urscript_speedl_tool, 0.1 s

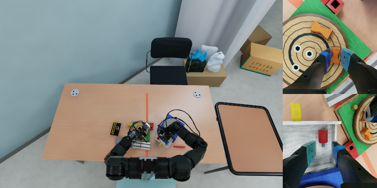R 143 1225 344, -48 87 -8, -75 -37 55, 21. L 15 1263 379, 39 86 32, 63 0 -78, 12. Camera 1320, 0 86 51, 100 0 0

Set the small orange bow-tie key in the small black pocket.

speedl(in_tool([-0.001, -0.007, 0.040, 0.00, 0.00, 0.00]), a=5) # right
rq_move(198) # right
speedl(in_tool([0.000, 0.000, 0.000, 0.05, -0.03, -0.03]), a=5) # left
rq_move(186) # left
